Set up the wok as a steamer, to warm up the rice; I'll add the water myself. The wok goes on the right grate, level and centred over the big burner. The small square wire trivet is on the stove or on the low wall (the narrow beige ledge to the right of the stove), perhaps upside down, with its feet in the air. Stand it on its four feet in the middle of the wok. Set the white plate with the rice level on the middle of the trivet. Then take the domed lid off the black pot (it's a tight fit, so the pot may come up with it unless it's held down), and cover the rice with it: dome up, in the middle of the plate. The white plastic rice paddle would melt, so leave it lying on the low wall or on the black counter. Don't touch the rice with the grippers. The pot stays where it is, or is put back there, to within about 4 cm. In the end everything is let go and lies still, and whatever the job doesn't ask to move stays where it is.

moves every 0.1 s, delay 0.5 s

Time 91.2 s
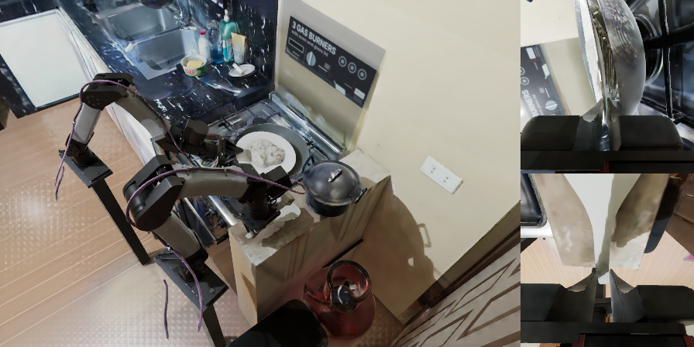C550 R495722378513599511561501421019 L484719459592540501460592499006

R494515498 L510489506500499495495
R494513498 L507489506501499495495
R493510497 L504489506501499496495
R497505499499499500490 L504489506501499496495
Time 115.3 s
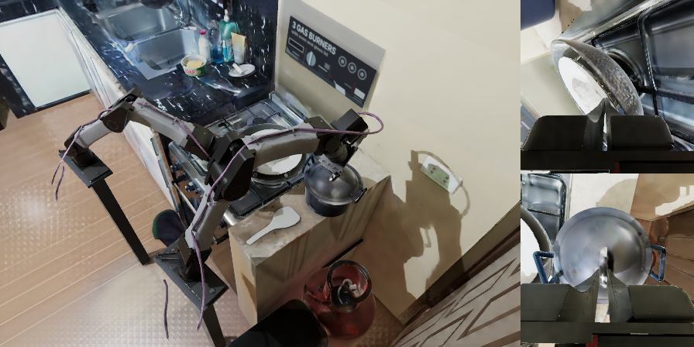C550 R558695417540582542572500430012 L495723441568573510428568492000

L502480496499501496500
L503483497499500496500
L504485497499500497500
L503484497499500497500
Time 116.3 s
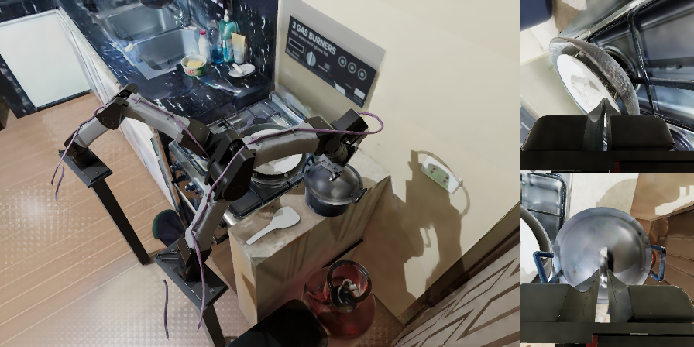C550 R558695417540582542572500430012 L493720440566575508426566492000

L504484496499501496500
L503484495499501497500
L503484495499501497500
L503484495499501497500
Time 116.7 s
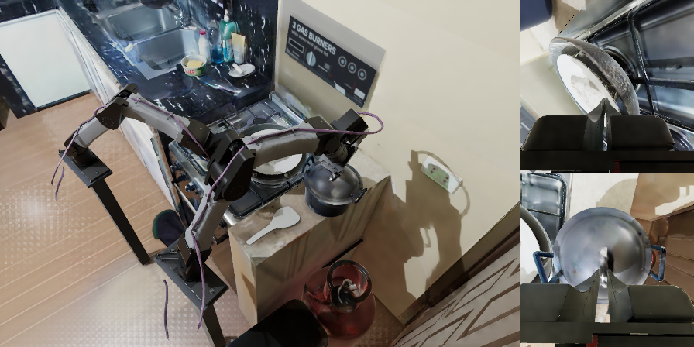C550 R558695417540582542572500430012 L493720440566575508426566492000

L503484496499500497500
L503484496499500496500
L504483496499500496500
L504484496500501496500
R498488501497500495490 L496462496499501495500
R496475501494500490490 L487440496499501494500
R496471500492501487490 L479432504499502493500
R497468500492500486490 L477426511498503489500
R498466499493500485490 L475432515498504489500
R499469498496500488490 L482453512500503493500
R502465494499500489490 L479465516501505495500
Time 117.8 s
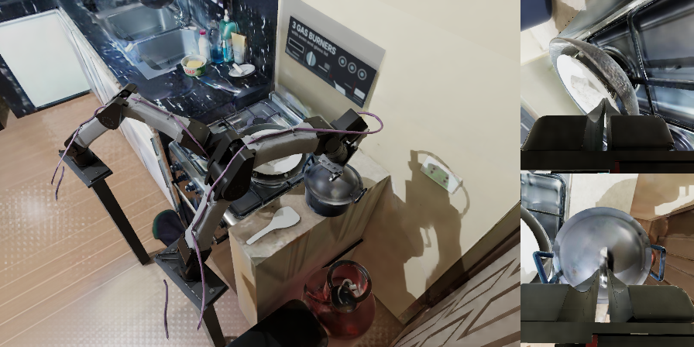C550 R558695417541583539571497430012 L491719440564576508424565492000

R504461491501500490490 L472472516501508495500
R506456490502500490490 L466470519501510495500
R510449490507500491490 L466460520501511492500
R515441491512500492490 L466458518501512491500
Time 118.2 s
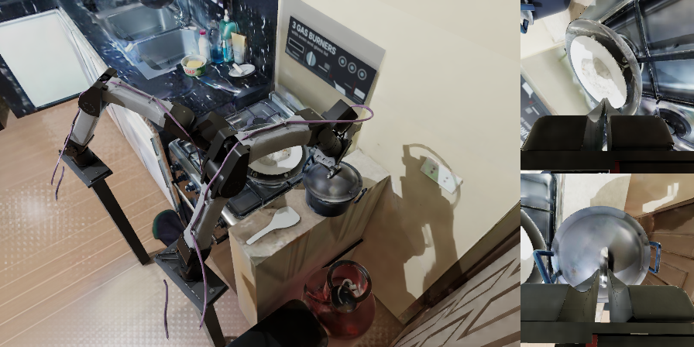C550 R556692418548582530571484431012 L483703444570572505429570492000

R519436493516500493490 L466462516501512492500
R512431502521498492490 L466466515501513493500
R504433511524495491490 L466468516501513493500
R495435515525494492490 L466469515501513493500
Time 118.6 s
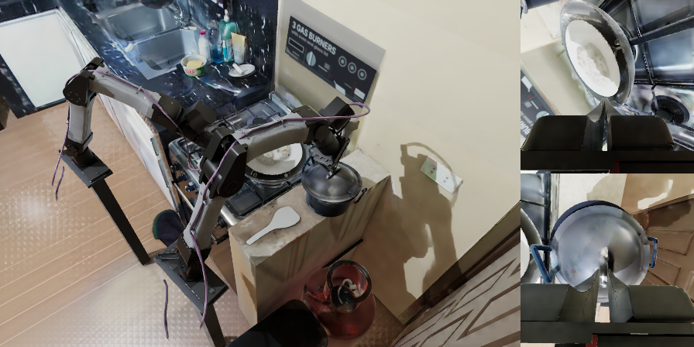C550 R555691416547584527571482432012 L474702449569572502428569496000

R484441525522494493490 L478473507501510494500
R476445534519495492490 L490479499501508495500
R470453540516495493490 L495487495501506497500
R472463536513495494490 L495490497501504497500
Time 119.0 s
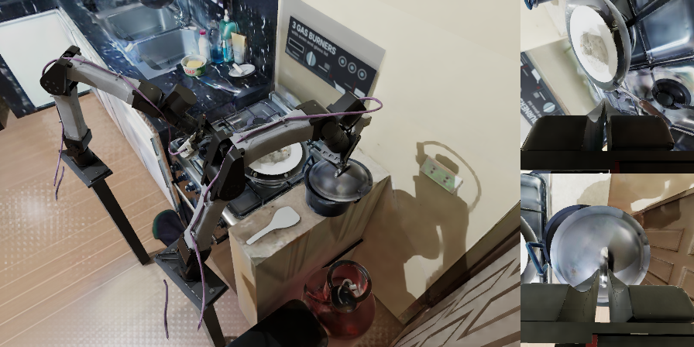C550 R559681410550581530568485428012 L463695456572569496431572502000

R471472533511497497490 L497493497501503498500
R472476532510498497490 L499495495501503499500
R470475533510499497490 L501497494501503499500
R475471527511499496490 L501497494501503499500
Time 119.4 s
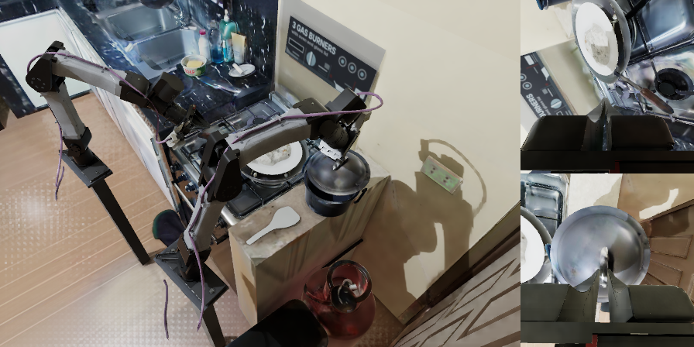C550 R556676415549578539570492429012 L457690460574566490434575507000

R475468527511499495490 L501497495501503499500
R474467529511500495490 L501496496
R471468532511500495490 L501495496501503499500
R469469537512500496490 L501494496
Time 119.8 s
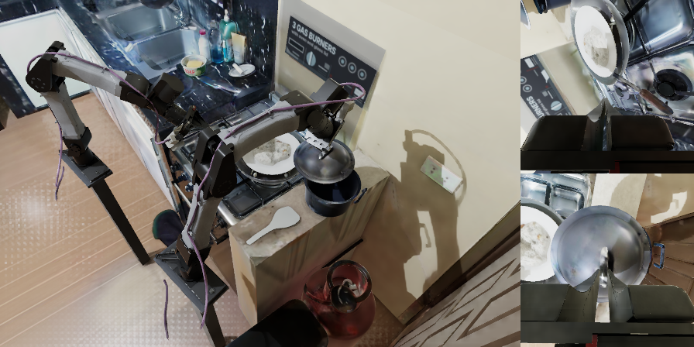C550 R547678425545579543574495432012 L457691459574567489434574508000

R470470538512500496490 L501494496
R474470537512501496490 L501493496501502498500
R475470538512501497490 L501492496501502498500
R476470540512501497490 L501492496501502498500
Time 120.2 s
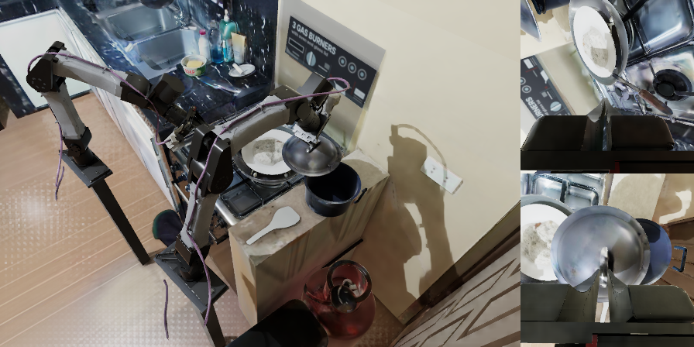C550 R538679435542579544576496435012 L457691459573567489433574508000

R478469543513501497490 L501492496501502498500
R478476542512501498490 L501492496501502498500
R477483541511501499490 L501492496501502498500
R479485537510501499490 L501492496
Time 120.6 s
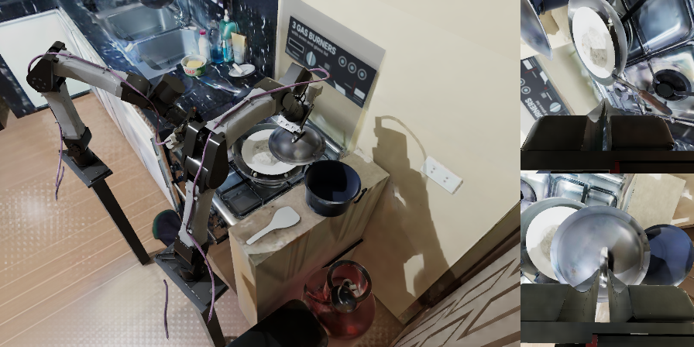C550 R527679446541579546577497437012 L457692459573568489433574508000

R485495529508502500490 L501493497
R491503522507502501490 L501493499
R494511518505502501490 L501493500
R496509512504502502490 L501493500
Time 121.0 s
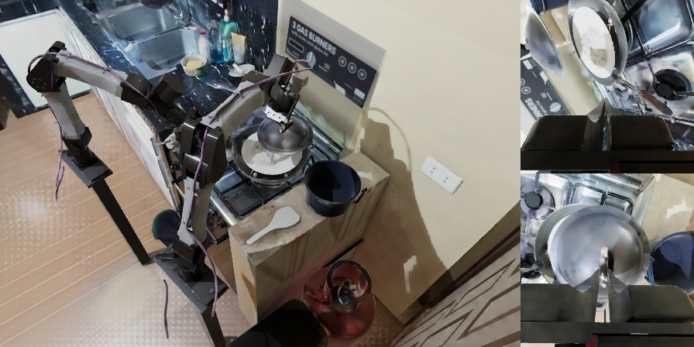C550 R519679456541578548578498438012 L457692459573568489433574508000

R496518509502502503490 L501493500
R495523510502501503490 L501493500
R494523510502501503490 L501493500
R494523510501501503490 L501494500
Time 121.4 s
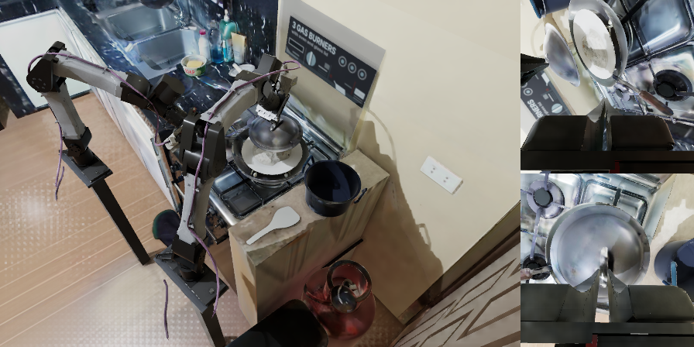C550 R513685463539579548579498439012 L457692458573568489433574510000

R495519511503501502490 L501494500
R497513512504501501490 L500495500
R498505511505501501490 L500495500
R498502510506501500490 L500495500
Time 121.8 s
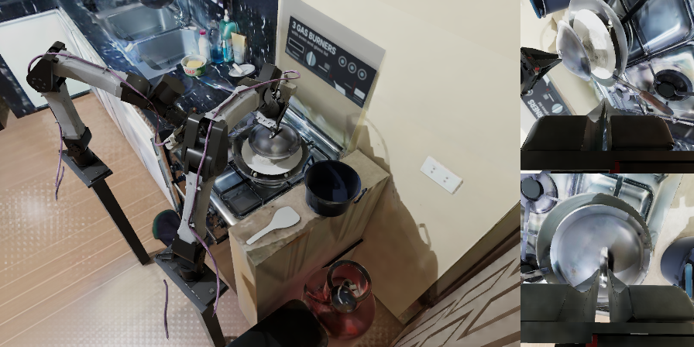C550 R512697463537583542578497437012 L457691458573568489433574510000

R499500511507501500490 L500495500
R498497510506500500490 L500495500
R498496509506500500490 L500495500
R498498509506500500490 L500496500
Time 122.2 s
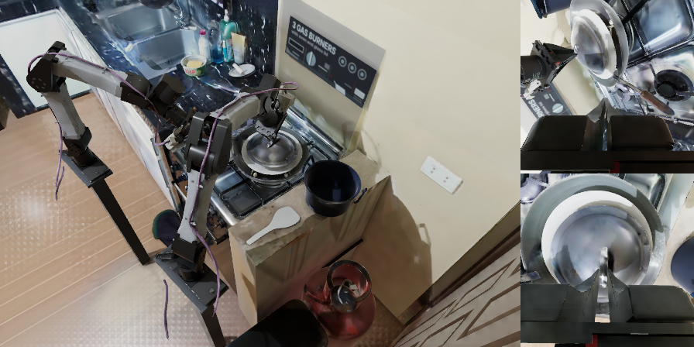C550 R511705463535585539578496437012 L457691458573567489433574510000

R498501508506500500490 L500497500
R497500507505500501490
R498501507505500501490
R498503507506500501490
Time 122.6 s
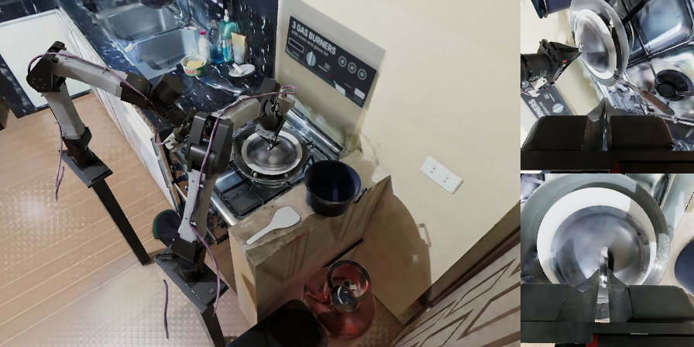C550 R511708464536585539578496437012 L457691458573567489433574510000

R498503507505500501490
R497503505504500502490
R497503505504500502490
R497502505504500502490
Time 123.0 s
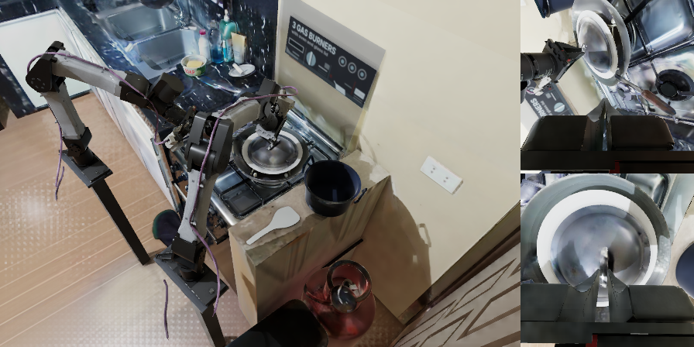C550 R512709464537584540578496437012 L457690458574567488434575510000

R496502505504500502490
R496502505504500502490
R496502505504500502490
R496502505503500503490
